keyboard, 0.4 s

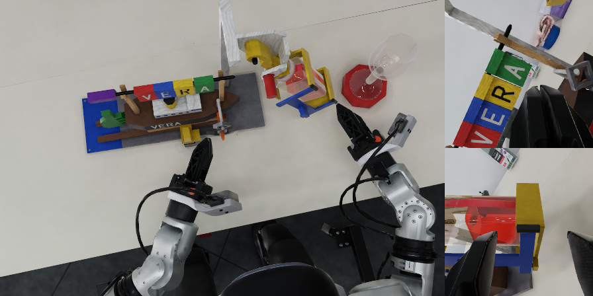R 230 740 215, -42 19 89, 53 85 7, 49. L -27 675 138, 33 -1 94, 44 88 -14, 0. Camera 844, 0 98 19, 100 0 0

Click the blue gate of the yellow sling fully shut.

R> s1 z2 L> d44 f1 w15 k2 l4
